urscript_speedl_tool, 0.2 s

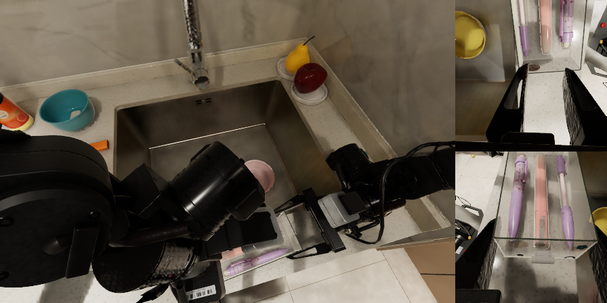R 105 401 57, -89 34 -30, -32 0 95, 70. L -22 342 22, 24 97 4, 22 -2 -97, 28. Camera 429, 0 87 50, 100 0 0

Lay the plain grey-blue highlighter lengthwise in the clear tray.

speedl(in_tool([0.000, 0.000, 0.000, 0.00, 0.00, 0.00]), a=5) # right
rq_move(84) # right
speedl(in_tool([-0.279, -0.041, -0.058, -0.06, 0.00, 0.23]), a=5) # left
rq_move(175) # left
